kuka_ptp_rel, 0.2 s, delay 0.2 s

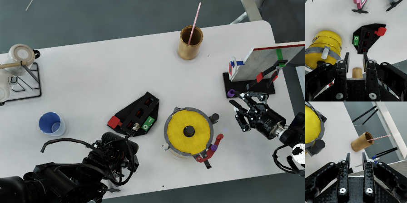R joints 78 -60 -40 92 40 24 22, 434 -280 222, 77 46 -45, 63 -40 66, 29. L joints -124 20 44 -117 30 -2 20, 325 80 235, 34 -26 -91, 61 80 0, 29. Camera 184 16 1219, 27 -4 -96, -14 -99 0

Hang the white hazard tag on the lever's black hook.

R: PTP_REL {A1 -2.76, A2 0.13, A3 4.77, A4 1.21, A5 7.36, A6 -2.52, A7 -0.41}
R: GRIP(30.2)
L: GRIP(30.5)
